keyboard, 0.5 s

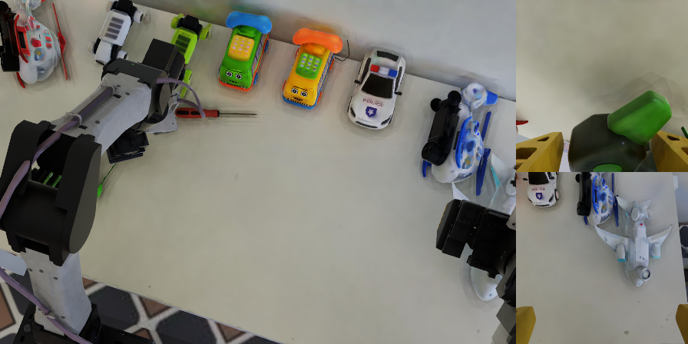R 285 736 155, 14 88 46, 95 2 -31, 94. L -255 1024 390, -52 85 10, 28 28 -92, 57. Camera 1061, 0 95 30, 100 0 0

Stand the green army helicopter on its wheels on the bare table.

L> a6 f5 x8
